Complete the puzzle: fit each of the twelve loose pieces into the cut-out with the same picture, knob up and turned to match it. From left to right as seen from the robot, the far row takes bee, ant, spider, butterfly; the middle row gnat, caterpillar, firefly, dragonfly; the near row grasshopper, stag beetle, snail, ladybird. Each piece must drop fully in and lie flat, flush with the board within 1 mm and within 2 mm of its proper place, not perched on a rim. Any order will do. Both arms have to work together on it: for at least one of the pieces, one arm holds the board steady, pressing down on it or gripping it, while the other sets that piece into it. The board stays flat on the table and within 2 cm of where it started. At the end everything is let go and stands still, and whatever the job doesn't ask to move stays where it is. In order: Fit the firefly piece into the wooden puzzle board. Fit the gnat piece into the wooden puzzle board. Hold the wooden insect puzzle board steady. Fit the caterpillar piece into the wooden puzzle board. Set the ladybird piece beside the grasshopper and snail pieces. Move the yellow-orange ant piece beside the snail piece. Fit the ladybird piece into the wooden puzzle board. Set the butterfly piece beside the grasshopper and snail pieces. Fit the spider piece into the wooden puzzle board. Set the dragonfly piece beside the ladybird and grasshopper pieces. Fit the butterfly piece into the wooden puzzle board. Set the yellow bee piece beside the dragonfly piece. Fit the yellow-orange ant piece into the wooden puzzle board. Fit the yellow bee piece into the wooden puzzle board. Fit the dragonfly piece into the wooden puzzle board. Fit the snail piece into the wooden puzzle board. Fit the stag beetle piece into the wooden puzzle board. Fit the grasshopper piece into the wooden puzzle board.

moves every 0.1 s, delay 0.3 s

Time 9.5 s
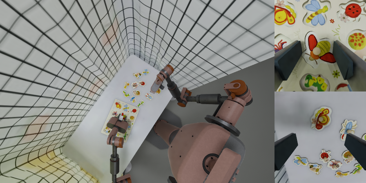C582 R537782300504600498449500414078e584764269 L472798241519586547593499463054e467757130

L526496542495517503500
L533498552494521504500e514477576
L534499554494521504500e522473577
L535498553494520504500
L526500540496515503500
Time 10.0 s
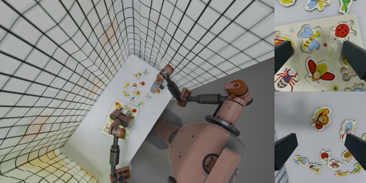C582 R537782300504600498449500414078e584764269 L480793254524590537583501444077e466749147

L518502527497510502500
L508506513499504502500
L504510505
L501508502
L501505500
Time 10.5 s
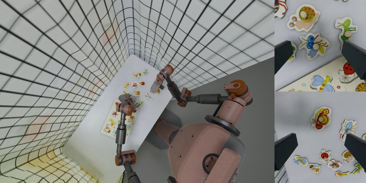C582 R537782300504600498449500414078e584764269 L494794275527594522563500422077e475737176

L500502500
hold
hold
hold
hold
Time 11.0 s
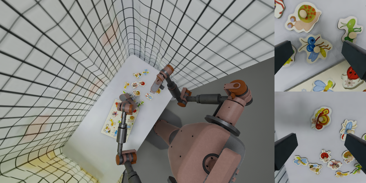C582 R537782300504600498449500414078e584764269 L494796275527594523563501423077e476737177

R497501497500498501500 L500507501500501500460
R494502494500495501500 L500515502500501500460
R482505479500486500500 L499512501499500500460
R470508466500478500500 L500506500499499499464
R458510453500469501500 L500502500500499500480
R450512444500464501500
R470508466501478500500 L501497500
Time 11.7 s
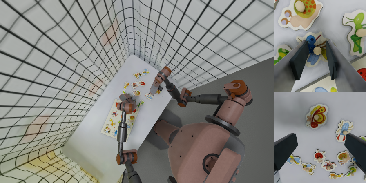C582 R533784295504600498460500408078e584764268 L493800276527594522563500422019e477737178

R493503491501494500500 L501493500
L499485498
L498478496
L491482483500496500490
L485490471500493500490
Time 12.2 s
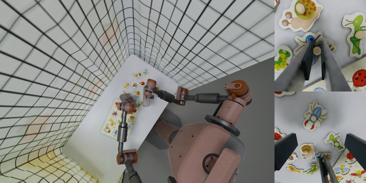C582 R518787278502600500497500400078e580762270 L494798275527594522563500423011e476738175

R477505475500484500500 L476495454501491500490
R454511449500468501500 L469501439500488500490e484534439
R450513444500464501500 L467502432500486500490e489534434
R453511449500466501500 L467500431501485500490
R466511465501475500500 L466501431500486500490
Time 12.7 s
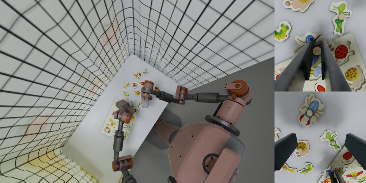C582 R512789272502600500511499401078e578760273 L487792261524594525572500430011e469743163

R478511479502483500500 L465502430500486501490
R489511490501492500500 L467501434500486501490e500513434
R498514498 L468501436500486500490e504509438
R500510500 L477502452500490500490
R500506500 L484505466499493501490
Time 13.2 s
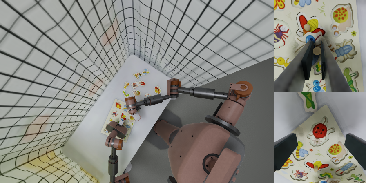C582 R493795251500600500556500417078e564747283 L468793222516594531589501454011e465755127

R500503500 L492508484500496500490
L498511494
L500508499
L500505500
L500502500
